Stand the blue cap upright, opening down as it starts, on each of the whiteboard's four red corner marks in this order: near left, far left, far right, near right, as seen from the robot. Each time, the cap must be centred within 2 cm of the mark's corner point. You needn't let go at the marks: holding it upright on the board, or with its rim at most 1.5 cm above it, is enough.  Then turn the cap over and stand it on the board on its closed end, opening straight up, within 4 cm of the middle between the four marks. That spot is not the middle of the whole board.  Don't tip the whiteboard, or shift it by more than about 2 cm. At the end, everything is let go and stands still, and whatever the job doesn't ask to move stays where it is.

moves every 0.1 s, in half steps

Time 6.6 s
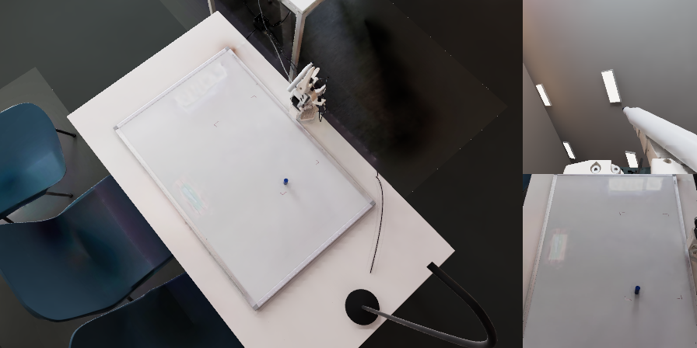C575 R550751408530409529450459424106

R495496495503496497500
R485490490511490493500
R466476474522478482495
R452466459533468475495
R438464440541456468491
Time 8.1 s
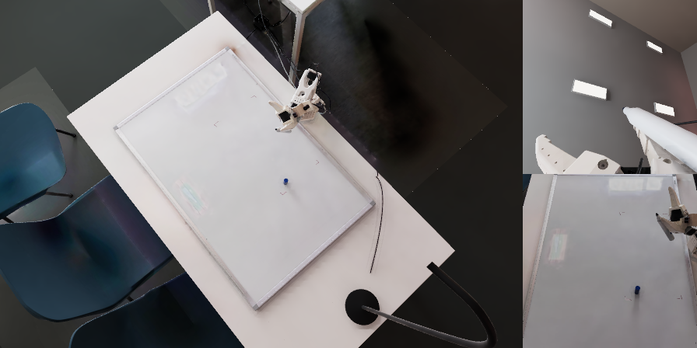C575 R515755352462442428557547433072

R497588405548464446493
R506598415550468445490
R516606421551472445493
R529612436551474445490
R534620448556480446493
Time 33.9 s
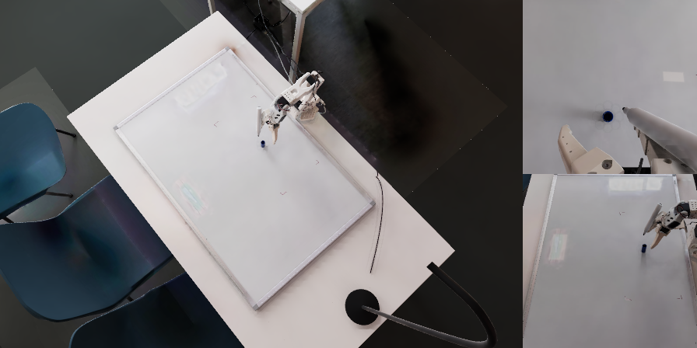C575 R506807363456583466434495575055

hold
hold
hold
hold
hold
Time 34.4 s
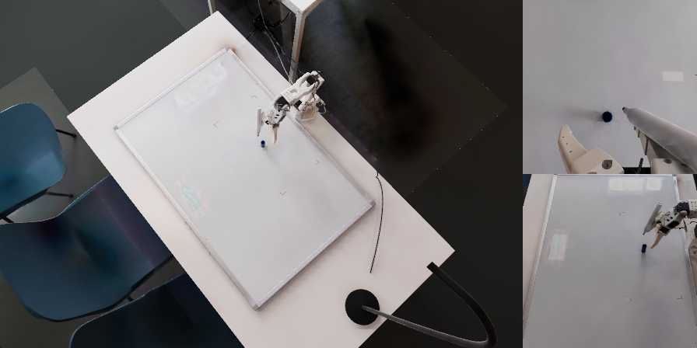C575 R505807363456583467434495575055

hold
hold
hold
hold
hold
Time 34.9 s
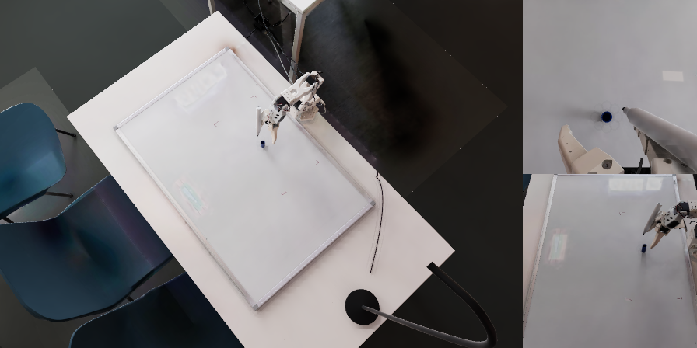C575 R505807363456583467434495575055

hold
hold
hold
hold
hold
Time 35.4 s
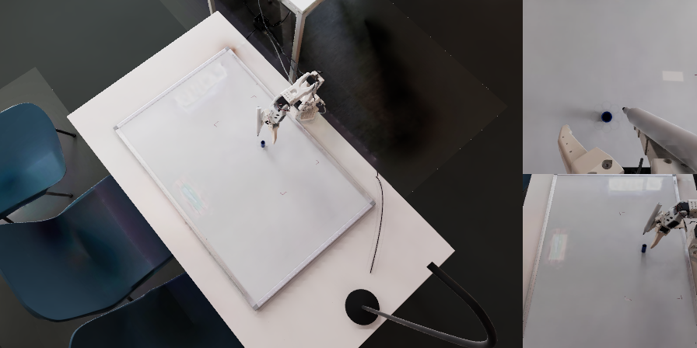C575 R505807363456583467434495575055

done
